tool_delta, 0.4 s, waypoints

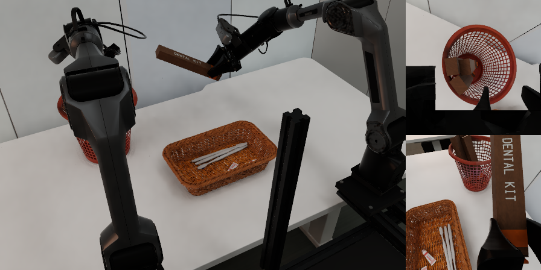R 21 605 1031, -79 60 -13, -17 -1 99, 35. L -256 551 888, -9 81 58, 63 -40 66, 49. Camera 829, 0 63 77, 100 0 0

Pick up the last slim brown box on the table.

R520481473494504491496 L477512484492489468501
